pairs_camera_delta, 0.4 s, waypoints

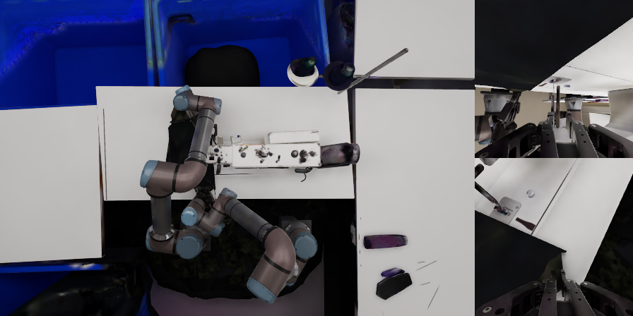R -167 186 1667, 15 -25 96, 48 86 15, 9. L -127 -72 1609, 46 85 26, 88 -48 1, 23. Camera 1696, 1 -1 -100

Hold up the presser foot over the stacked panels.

R: position x=+0 y=+0 z=+0 rotation rx=-0.4 ry=+0.0 rz=+0.1 grip=-9 | L: position x=+7 y=+15 z=+7 rotation rx=-0.3 ry=+0.1 rz=+0.1 grip=+1
